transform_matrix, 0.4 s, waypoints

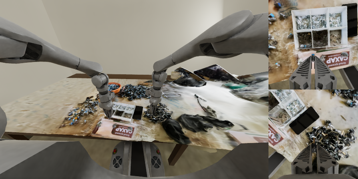R 248 -140 81, 0 0 -100, 63 -77 0, 20. L 199 235 74, 0 1 -100, -31 -95 -1, 12. Base. Camera -237 23 588, 87 1 -50, 1 -100 0
right matrix: 0.775 0.632 -0.002 0.248 0.632 -0.775 -0.003 -0.140 -0.003 0.001 -1.000 0.081; gripper: 0.020
left matrix: 0.951 -0.309 0.001 0.199 -0.309 -0.951 0.006 0.235 -0.001 -0.006 -1.000 0.074; gripper: 0.012
base: 0.000 0.000 0.000

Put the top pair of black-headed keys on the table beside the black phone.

right matrix: 0.700 0.714 0.007 0.196 0.714 -0.700 -0.004 -0.088 0.002 0.008 -1.000 0.074; gripper: 0.015
left matrix: 0.941 -0.338 0.001 0.138 -0.338 -0.941 0.000 0.216 0.000 -0.001 -1.000 0.070; gripper: 0.006
